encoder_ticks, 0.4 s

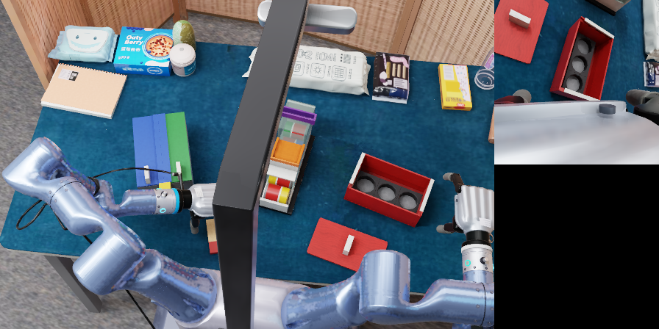R joints 0 -55 3 -105 -92 89 3, 307 -399 222, 41 49 -77, 88 0 47, 99, tips -22 47 137, -29 165 135, -29 83 76, -47 87 73, -63 88 64. L joints -43 -73 4 -99 113 46 8, 248 113 66, -37 -17 -91, 36 -93 3, 98, tips 33 50 138, 37 167 132, 36 85 76, 53 87 71, 71 91 66. Camera -339 -48 1463, 48 7 -87, 15 -99 0
2044,1421,2080,849,1005,3063,2082,99,-22,47,137,-29,165,135,-29,83,76,-47,87,73,-63,88,64,1558,1216,2092,924,3336,2571,2138,98,33,50,138,37,167,132,36,85,76,53,87,71,71,91,66

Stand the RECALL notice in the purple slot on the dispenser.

2044,1421,2080,849,1005,3063,2082,99,-22,47,137,-29,165,135,-29,83,76,-47,87,73,-63,88,64,1524,1187,2093,955,3345,2558,2116,98,33,50,138,37,167,132,36,85,76,53,87,71,71,91,66
